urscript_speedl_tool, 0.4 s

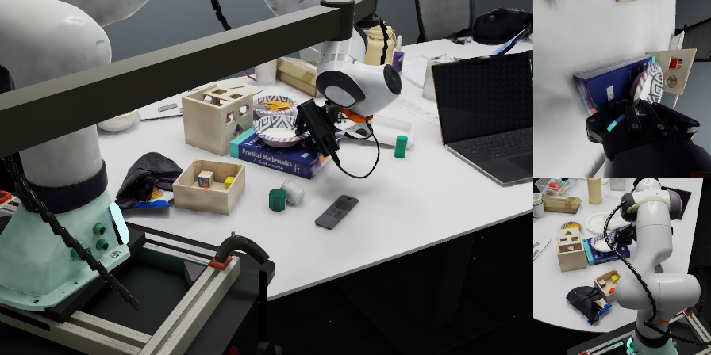R 81 605 1226, -55 67 50, -48 -74 47, 15. Camera 666, 0 50 86, 100 0 0

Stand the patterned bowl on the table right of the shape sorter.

speedl(in_tool([-0.003, 0.040, -0.052, 0.00, 0.00, 0.00]), a=5)
rq_move(211)
